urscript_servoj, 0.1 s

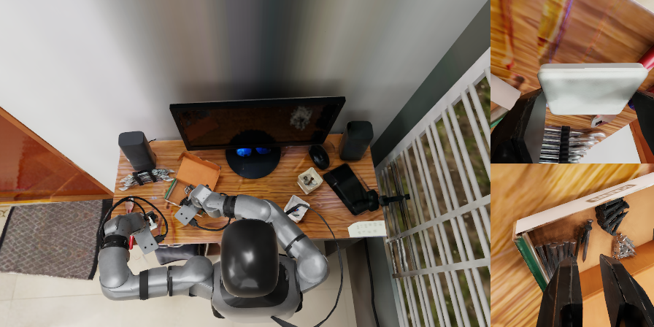R joints -102 17 87 48 11 27 52, 267 183 44, 21 26 -94, 61 72 33, 17. L joints -76 115 -88 -4 46 -50 -24, 193 343 61, 21 9 -97, -42 91 0, 64. Camera -45 11 1092, 39 0 -92, -4 -100 -2
servoj([-1.7826, 0.3052, 1.5098, 0.8391, 0.1943, 0.4688, 0.9080]) # right
rq_move(201) # right
servoj([-1.3194, 2.0024, -1.5289, -0.0706, 0.8081, -0.8735, -0.4266]) # left
rq_move(52) # left

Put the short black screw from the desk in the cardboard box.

servoj([-1.8872, 0.0612, 1.4431, 0.4023, 0.2548, 0.6883, 0.9572]) # right
rq_move(198) # right
rq_move(180) # left
